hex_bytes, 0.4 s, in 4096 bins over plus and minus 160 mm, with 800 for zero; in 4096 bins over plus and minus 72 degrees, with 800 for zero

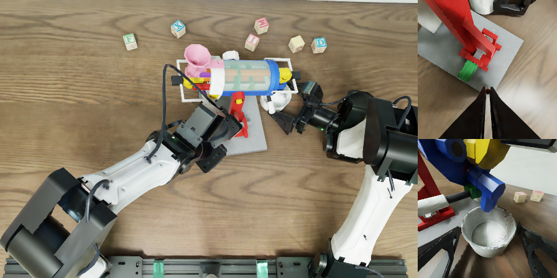R 218 825 387, -83 17 53, 54 2 84, 93. L 43 803 250, 38 87 31, 64 0 -77, 8. Camera 856, 3 95 32, 100 -4 0

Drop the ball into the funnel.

7E57FB6507FA7FE7FD11C85C7FD74A800800800F9C
